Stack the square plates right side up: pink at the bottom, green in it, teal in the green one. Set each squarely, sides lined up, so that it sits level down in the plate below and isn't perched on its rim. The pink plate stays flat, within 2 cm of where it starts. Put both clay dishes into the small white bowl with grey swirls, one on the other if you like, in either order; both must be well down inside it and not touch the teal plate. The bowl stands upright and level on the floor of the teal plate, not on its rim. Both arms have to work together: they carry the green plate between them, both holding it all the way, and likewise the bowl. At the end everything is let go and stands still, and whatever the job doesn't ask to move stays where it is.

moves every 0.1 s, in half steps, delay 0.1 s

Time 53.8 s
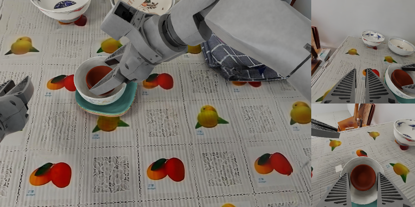C559 R474625342440578516527500596079e563553254 L434615330491555583596484521027e446584180

hold
hold
R504504498
R502504498
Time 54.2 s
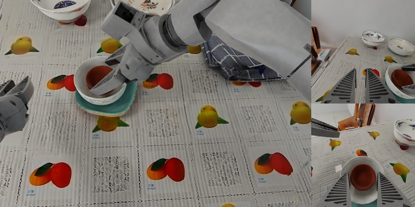C559 R474625342440578516526500596079e563553255 L434615330491555583596484521027e446584180

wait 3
R500492500
R500482500
R502456502
R506436504
R526422500
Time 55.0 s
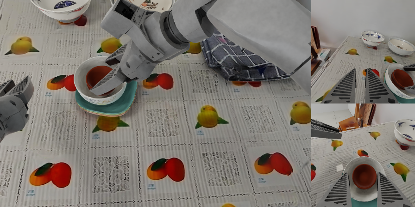C559 R474620340440579515526501597079e566553256 L434615330491555583596484521027e446584180

R544416495
R567424493
R579436488
R567456493
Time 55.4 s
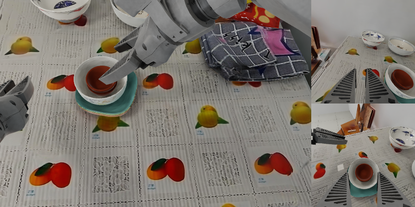C559 R483607338440578515525500597079e575554258 L434615330491555583596484521027e446584180

R544470497
R520482498
R506488500
R500492500
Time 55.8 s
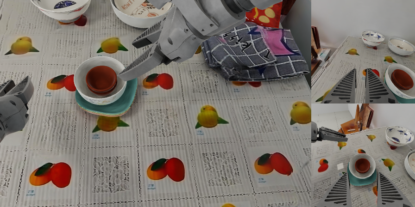C559 R491603337441579516526500597079e582555258 L434615330491555583596484521027e446584180

R498492500
R498492502
R498492502
R498496500
hold
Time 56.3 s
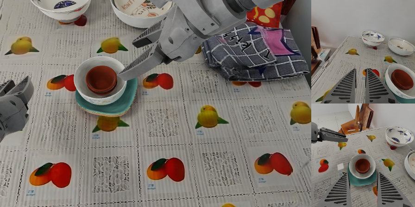C559 R491602337440578516526500596079e583555258 L434615330491555583596484521027e446584180

hold
hold
hold
hold
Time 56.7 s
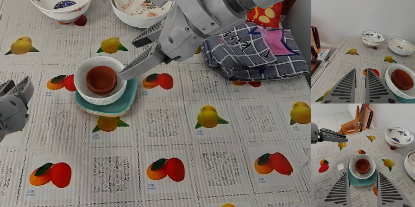C559 R491602337440578516526500596079e583555258 L434615330491555583596484521027e446584180

hold
hold
hold
hold
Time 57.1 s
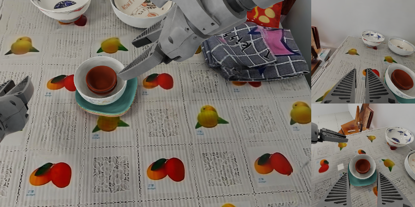C559 R491602337440578516526500597079e583555258 L434615330491555583596484521028e446584180

hold
hold
hold
hold
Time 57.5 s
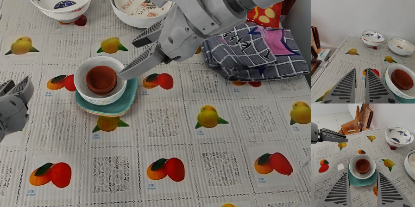C559 R491602337440578516526500596079e583555258 L434615330491555583596484521028e446584180

done
